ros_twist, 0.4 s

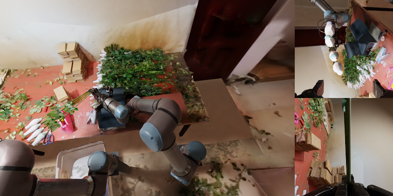R 436 354 354, 67 73 -9, 17 -4 99, 7. L 115 746 388, 69 -69 -22, -10 21 -97, 88. Camera -127 -3 1103, 52 -3 -85, -10 -100 -2

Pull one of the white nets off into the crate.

right_twist: {linear: {x: 0.000, y: 0.000, z: -0.001}, angular: {x: 0.00, y: 0.00, z: 0.00}}
right_gripper: {position: 0.000}
left_twist: {linear: {x: 0.160, y: -0.146, z: -0.011}, angular: {x: -0.02, y: 0.02, z: -0.04}}
left_gripper: {position: 0.088}
